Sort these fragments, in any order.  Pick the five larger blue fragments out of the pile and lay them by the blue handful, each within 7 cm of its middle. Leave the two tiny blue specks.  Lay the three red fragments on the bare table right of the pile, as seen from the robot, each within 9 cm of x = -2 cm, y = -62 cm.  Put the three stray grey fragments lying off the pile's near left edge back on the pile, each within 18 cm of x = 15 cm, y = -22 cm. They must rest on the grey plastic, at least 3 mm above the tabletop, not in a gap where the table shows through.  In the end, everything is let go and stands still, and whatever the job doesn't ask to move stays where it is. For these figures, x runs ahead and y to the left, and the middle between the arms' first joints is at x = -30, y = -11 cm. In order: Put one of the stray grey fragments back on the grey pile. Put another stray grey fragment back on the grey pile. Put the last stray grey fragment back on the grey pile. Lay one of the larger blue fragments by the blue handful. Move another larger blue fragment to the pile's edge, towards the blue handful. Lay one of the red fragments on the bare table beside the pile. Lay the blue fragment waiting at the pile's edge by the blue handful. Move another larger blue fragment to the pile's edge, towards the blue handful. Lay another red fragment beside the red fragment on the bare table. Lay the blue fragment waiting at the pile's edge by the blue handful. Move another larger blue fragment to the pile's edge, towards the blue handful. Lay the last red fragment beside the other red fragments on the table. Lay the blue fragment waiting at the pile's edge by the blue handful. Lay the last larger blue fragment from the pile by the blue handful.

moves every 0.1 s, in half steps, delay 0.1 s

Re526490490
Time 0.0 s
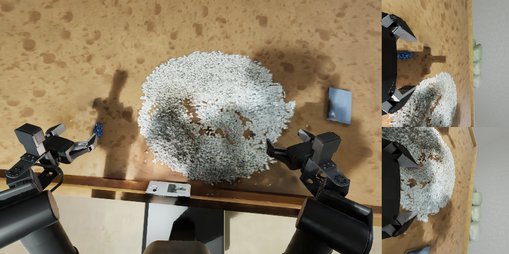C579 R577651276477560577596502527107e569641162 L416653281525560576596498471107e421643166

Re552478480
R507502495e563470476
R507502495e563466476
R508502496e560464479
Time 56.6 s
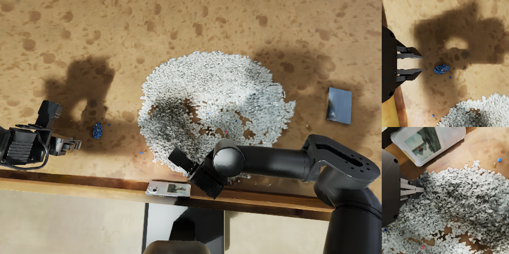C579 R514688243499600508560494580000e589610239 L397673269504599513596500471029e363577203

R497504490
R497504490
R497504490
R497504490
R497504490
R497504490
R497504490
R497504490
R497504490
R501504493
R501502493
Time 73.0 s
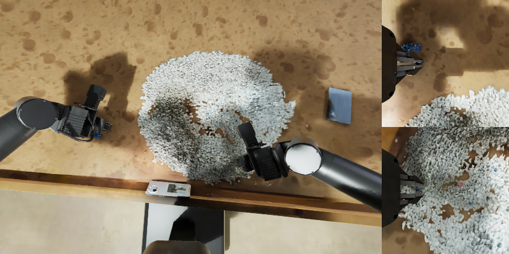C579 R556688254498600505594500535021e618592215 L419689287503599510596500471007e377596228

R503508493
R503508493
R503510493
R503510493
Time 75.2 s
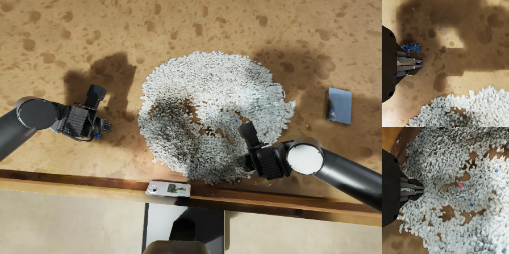C579 R556689253493600504593505536006e618592214 L419689287503599510596500471007e377596228

R502502497
R502504497
R502504497
R502502497
R502502497
R502504497
R502504497
R502502497
R497486498501498498495 L500500500500500500514
R491470498503494500495 L500500500500500500512
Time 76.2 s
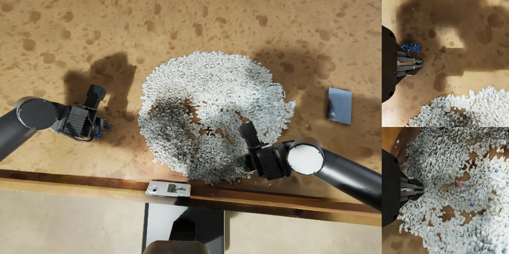C579 R556689253494600504593505536006e618592215 L419689287503599510596500471008e377596228

R449464503505490504495 L500484500500500500509
R414466508507486503495 L500470500
R380478506508480506495 L493444497503500500513
R369486508508480506495 L485428490503500500513
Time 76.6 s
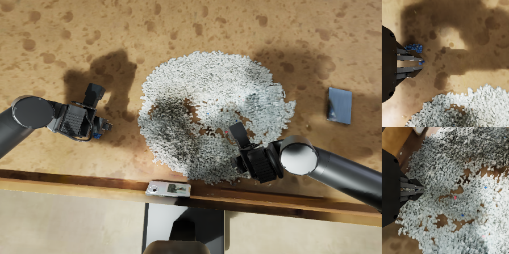C579 R544683254492599507590504543006e615594220 L419685286503599510596500471019e375594227

R363492505508480506495e428560565 L454436468503500500508
R364494504506478505495e419564560 L430452447506500499500
R362500500505480507495 L419474438
R362500503508480506495 L428490440
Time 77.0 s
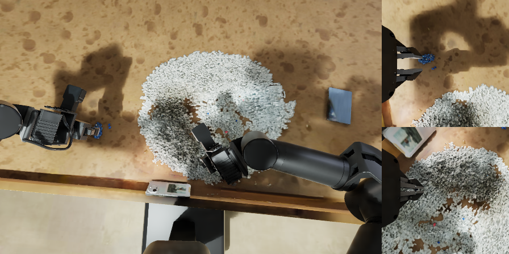C579 R517681256488599512583503556006e600604233 L410674279504599513596500471029e368586217

R367502504506480505495 L443498449
R367502504506480505495 L453498457500500500500
R369502508509480505495 L469500468
R367504506509480505495e382524529 L477502474
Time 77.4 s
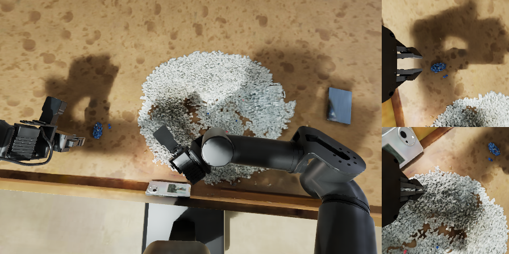C579 R489681258482597515574503567006e579611244 L399672271504599514596500471029e364579206

R375508505507482503495e385520518 L490504484
R382510500505484504495 L496504489
R409518499505486504495 L501504493
R432526502504488501495 L501504493
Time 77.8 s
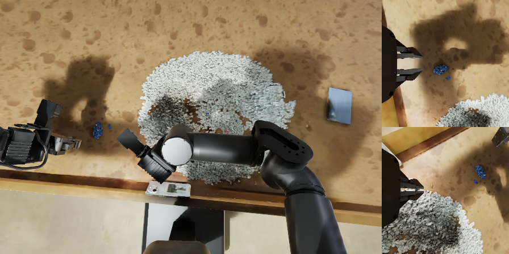C579 R465683259477596518564501576006e557614248 L397672269504599514596500471029e363578203

R466530501503492500495 L501504493
R486528499 L501504493
R498518499 L501504493
R499508494 L502504494
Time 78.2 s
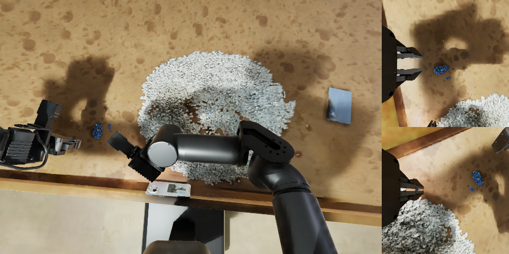C579 R458688260476595519561499579006e549614248 L397672269504599514596500471029e363578203

R500502497 L501502496
R500502497
R501502496
R500502497
R500502497
R500502497
R500502497
R500502497
R500502497
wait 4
R500500500500498500514
R500500500500498500513
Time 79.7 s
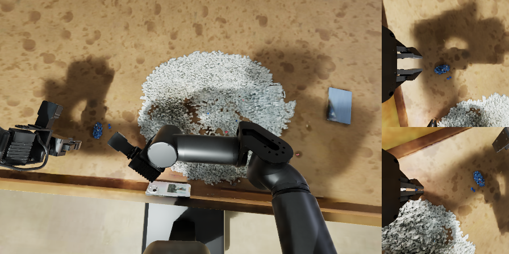C579 R458688259476595519561500580007e549615248 L397673268504599513596500471029e363578203

R502500501500500500509
hold
hold
hold
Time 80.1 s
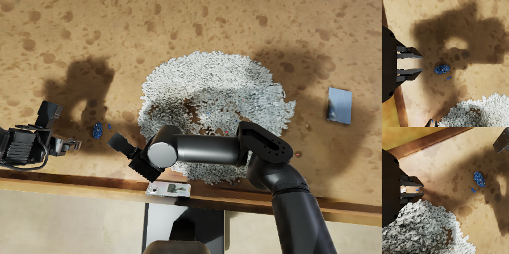C579 R458689259476595518560500580017e549614248 L397673268504599513596500471029e363578203

hold
R509484505
R515470507501504498500
R551470523501508498513
R582478529500512497513
R612488543499516494508
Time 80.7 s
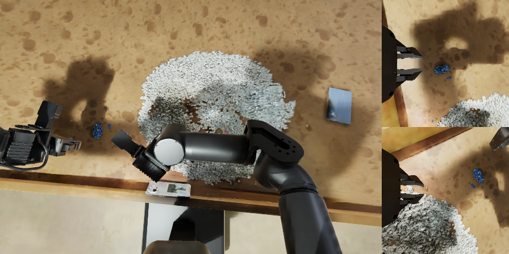C579 R465684261478596519564500577025e556613248 L397673268504599513596500471029e363578203

R617490542498514496500
R625494546498516496500e596494477
R623494545498516496500e589494472
R622498539497518495500
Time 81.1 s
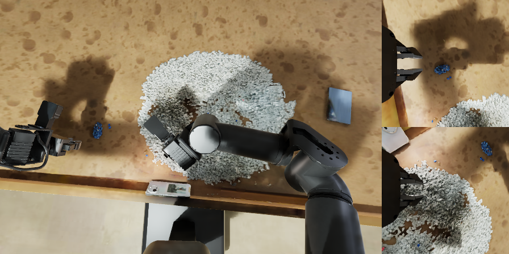C579 R489683270483597519572499570029e575611246 L397673268504599513596500471029e363578203

R623498542497516495500
R623500542498516496500
R625498546501518496500
R617502540499516494500
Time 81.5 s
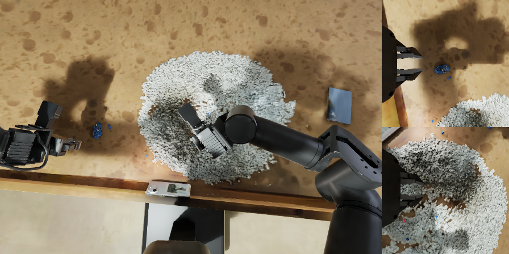C579 R515683278488598518579498561029e590607240 L397673268504599513596500471029e363578203

R609502536499514494500e543490468
R587506529499512494500e532498472
R570514518498510496500
R543518504498506499500
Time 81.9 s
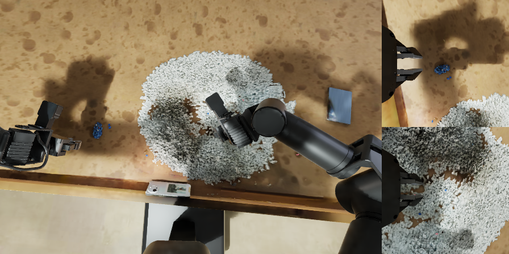C579 R535684284493598519584496553029e599604234 L397673268504599513596500471029e363578203

R527520498
R509514495
R502506497
hold
